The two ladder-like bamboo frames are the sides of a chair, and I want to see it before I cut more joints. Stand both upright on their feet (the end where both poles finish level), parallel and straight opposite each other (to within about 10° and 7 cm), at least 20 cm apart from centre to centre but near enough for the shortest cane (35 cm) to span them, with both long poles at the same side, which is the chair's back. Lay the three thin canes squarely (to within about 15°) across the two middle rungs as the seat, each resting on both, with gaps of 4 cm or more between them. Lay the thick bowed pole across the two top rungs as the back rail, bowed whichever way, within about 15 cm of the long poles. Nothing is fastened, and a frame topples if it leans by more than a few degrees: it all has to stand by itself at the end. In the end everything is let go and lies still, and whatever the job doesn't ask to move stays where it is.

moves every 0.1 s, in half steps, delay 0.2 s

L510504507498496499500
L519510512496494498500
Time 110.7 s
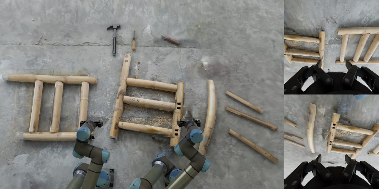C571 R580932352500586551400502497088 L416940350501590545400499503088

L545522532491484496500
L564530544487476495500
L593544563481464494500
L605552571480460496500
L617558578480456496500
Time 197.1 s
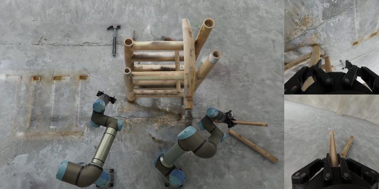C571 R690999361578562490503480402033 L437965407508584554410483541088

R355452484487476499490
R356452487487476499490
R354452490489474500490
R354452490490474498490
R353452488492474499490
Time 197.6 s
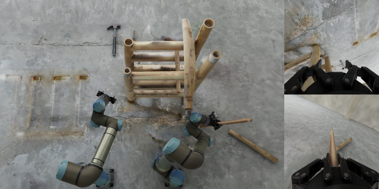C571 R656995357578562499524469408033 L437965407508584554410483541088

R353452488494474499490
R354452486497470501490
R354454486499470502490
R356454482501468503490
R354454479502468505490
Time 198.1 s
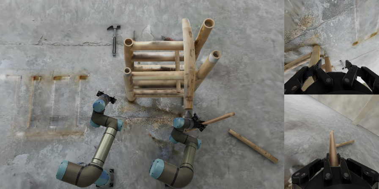C571 R622985354577563513543464417033 L437965407508584554410483541088

R357454474506466507490
R355454473508466508490
R357452469509466508490
R357450468509466508490
R357448468511466509490
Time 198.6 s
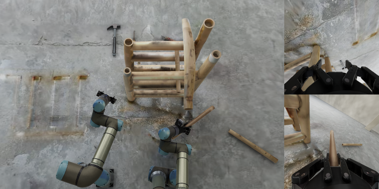C571 R589975349567566534565469431033 L437965407508584554410483541088

R359444468514468508490
R360438471518468510490
R364432473519468510490
R368424479521468511490
R369418481524470510490
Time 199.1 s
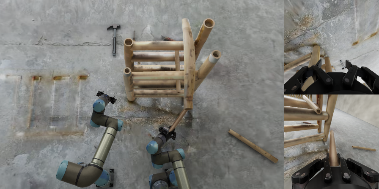C571 R556964342550566556583480449033 L437965407508584554410483541088

R378412485527472509490
R385410490528472510490
R408420496525478508490
R425430498523482508490
R452452499516488504490
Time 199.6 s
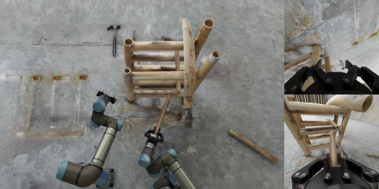C571 R527945338530556577594495468033 L437965407508584554410483541088

R468466499512492503490
R487484499506496501490
R494490499
hold
hold
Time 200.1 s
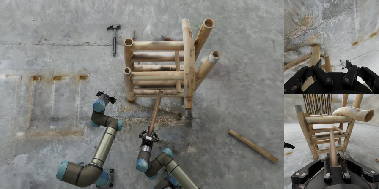C571 R518937338522549585597500475033 L437965407508584554410483541088

hold
R507498509
R514500519502498501490
R531508546504492500490
R542512564505488498490
R556514589507486499490
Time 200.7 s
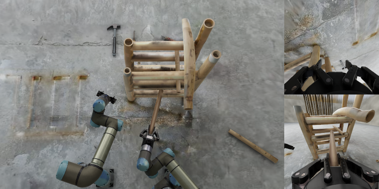C571 R520937340521548585597500476033 L437965407508584554410483541088

R560512599507484499490
R560512610507484499490
R554510612505484498490
R545510615504486500490
R539506617504486500490
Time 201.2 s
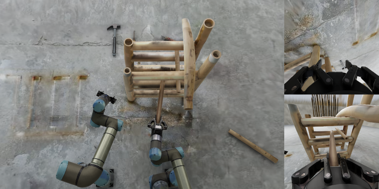C571 R532940362511543590599500488033 L437965407508584554410483541088

R529502621506486501490
R526500622507488499490
R517498623504492500490
R511496622504494500490
R505494622
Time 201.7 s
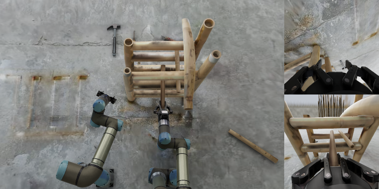C571 R540941389501540592600500499033 L437965407508584554410483541088

R503494621
R500492617
R499494615
R498498601
R499504589
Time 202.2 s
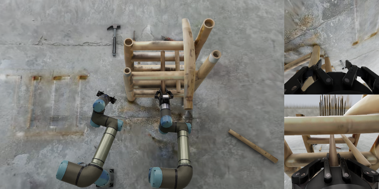C571 R541940417499538592600500501033 L437965407508584554410483541088

R498510560498500499490
R500516541496500500490
R499518517494500499490
R501518509494500499490
R500512500
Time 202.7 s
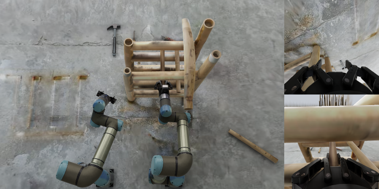C571 R540942433499540592600500501033 L437965407508584554410483541088

R500508500
R500502500
hold
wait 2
R499500502500500500533
R501502503500500500533
